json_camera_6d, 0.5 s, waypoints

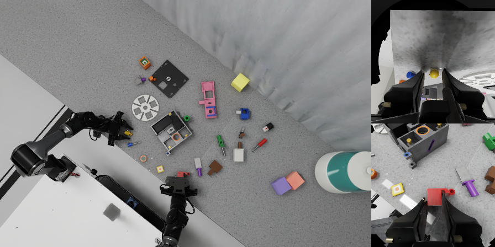R -23 230 1461, 3 -54 84, 100 5 0, 26. L -246 41 1498, 58 29 76, 25 -95 16, 35. Camera 1503, 1 -16 -99
{"right": {"position": [-0.023, 0.230, 1.461], "rotation": [0.044, -0.842, -0.537, 0.999, 0.052, 0.001], "gripper": 0.026}, "left": {"position": [-0.246, 0.041, 1.498], "rotation": [-0.771, -0.095, 0.630, 0.252, -0.954, 0.164], "gripper": 0.035}}

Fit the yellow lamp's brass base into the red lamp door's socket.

{"right": {"position": [-0.023, 0.230, 1.461], "rotation": [0.041, -0.840, -0.540, 0.999, 0.045, 0.004], "gripper": 0.000}, "left": {"position": [-0.246, 0.040, 1.498], "rotation": [-0.759, -0.113, 0.641, 0.266, -0.953, 0.147], "gripper": 0.000}}
